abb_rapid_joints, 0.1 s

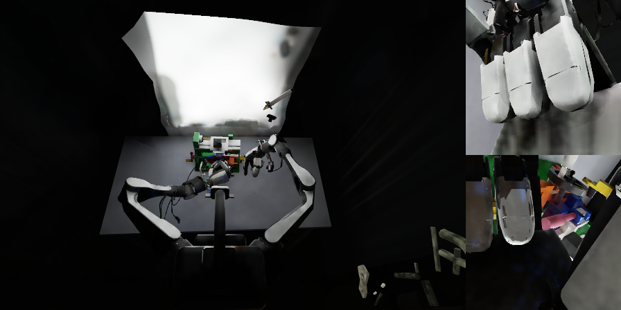R joints -17 -75 104 -141 63 110, 396 -150 133, -76 61 -21, -50 -34 80, 88, tips 34 133 70, 39 17 79, 26 76 4, 40 74 -8, 53 73 -26. L joints 43 -75 59 -160 47 -37, 447 5 162, 71 -23 -67, -4 -96 29, 18, tips 37 -95 69, 36 -50 71, 20 -73 12, 33 -72 -2, 47 -71 -16. Camera -172 -18 1301, 51 -3 -86, -1 -100 2
T_ROB_R: MoveAbsJ [-16.5,-74.8,103.8,-140.5,63.1,109.6], vmax, fine, tool0;
T_ROB_R: g_MoveTo 88.5;
T_ROB_R: Set_thumb [33.9,133.0,70.1];
T_ROB_R: Set_index [39.2,17.0,78.6];
T_ROB_R: Set_middle [26.1,75.7,4.3];
T_ROB_R: Set_ring [39.7,73.7,-8.3];
T_ROB_R: Set_little [53.0,73.2,-26.0];
T_ROB_L: MoveAbsJ [43.0,-74.9,58.6,-160.1,47.5,-37.4], vmax, fine, tool0;
T_ROB_L: g_MoveTo 17.7;
T_ROB_L: Set_thumb [36.6,-94.7,69.3];
T_ROB_L: Set_index [35.9,-50.1,71.0];
T_ROB_L: Set_middle [19.9,-72.7,11.9];
T_ROB_L: Set_ring [33.3,-71.8,-2.0];
T_ROB_L: Set_little [47.3,-71.2,-15.5];

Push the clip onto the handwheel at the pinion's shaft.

T_ROB_R: g_MoveTo 93.6;
T_ROB_R: Set_thumb [34.0,132.5,70.1];
T_ROB_R: Set_index [39.3,17.5,78.6];
T_ROB_R: Set_middle [26.0,75.7,4.2];
T_ROB_L: MoveAbsJ [43.5,-76.1,60.0,-159.5,48.1,-38.0], vmax, fine, tool0;
T_ROB_L: g_MoveTo 0.0;
T_ROB_L: Set_thumb [36.6,-95.0,69.4];
T_ROB_L: Set_index [35.9,-49.8,71.1];
